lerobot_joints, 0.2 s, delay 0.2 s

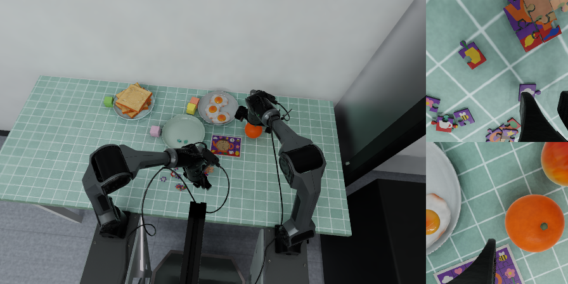R joints 24 112 -87 -13 61 53, 404 -168 101, 23 -10 -97, -40 -92 0, 99. L joints -57 103 -58 -1 48 -18, 171 40 29, 0 1 -100, -62 -79 -1, 26. Camera -153 -37 979, 46 3 -89, 9 -100 2
{"right_j1.pos": 24.2, "right_j2.pos": 112.5, "right_j3.pos": -86.8, "right_j4.pos": -13.4, "right_j5.pos": 60.5, "right_j6.pos": 53.1, "right_grip.pos": 99, "left_j1.pos": -56.7, "left_j2.pos": 103.2, "left_j3.pos": -57.6, "left_j4.pos": -0.9, "left_j5.pos": 48.0, "left_j6.pos": -17.7, "left_grip.pos": 26}

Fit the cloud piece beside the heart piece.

{"right_j1.pos": 24.2, "right_j2.pos": 112.5, "right_j3.pos": -86.8, "right_j4.pos": -13.4, "right_j5.pos": 60.5, "right_j6.pos": 53.1, "right_grip.pos": 100, "left_j1.pos": -56.5, "left_j2.pos": 103.4, "left_j3.pos": -57.2, "left_j4.pos": -0.8, "left_j5.pos": 47.3, "left_j6.pos": -17.2, "left_grip.pos": 27}
